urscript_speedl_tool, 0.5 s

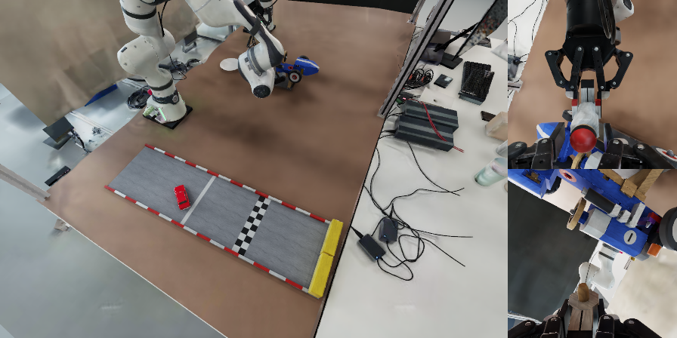R 66 602 1103, 12 6 99, -88 46 8, 32. L 40 550 1134, 43 83 -36, -88 48 6, 47. Camera 869, -1 83 56, 100 2 0

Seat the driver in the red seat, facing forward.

speedl(in_tool([0.000, 0.000, 0.000, 0.00, 0.00, 0.00]), a=5) # right
rq_move(255) # right
speedl(in_tool([0.000, 0.000, 0.000, 0.00, 0.00, 0.00]), a=5) # left
rq_move(255) # left
